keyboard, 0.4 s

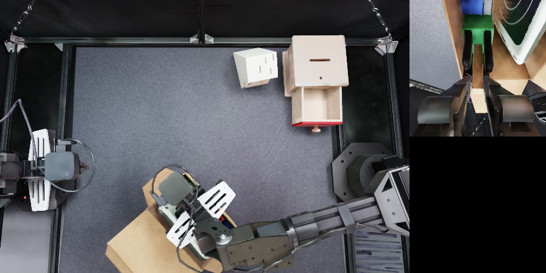R -36 652 -40, -33 88 33, -73 -2 -69, 14. L -268 629 21, 45 89 4, -10 1 100, 0. Camera 857, 0 99 14, 100 0 0

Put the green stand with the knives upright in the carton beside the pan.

R> f11 x14
